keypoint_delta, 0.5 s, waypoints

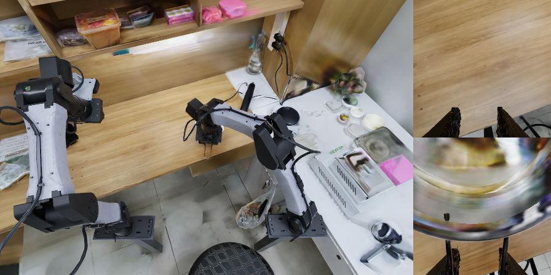R 10 815 495, 0 99 11, 100 1 -9, 31. L -345 551 434, -1 89 46, 100 0 2, 30. Camera 857, 0 84 54, 100 0 0

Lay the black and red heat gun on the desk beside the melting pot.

R501469501460500505538501498 L500500500505500500496500500
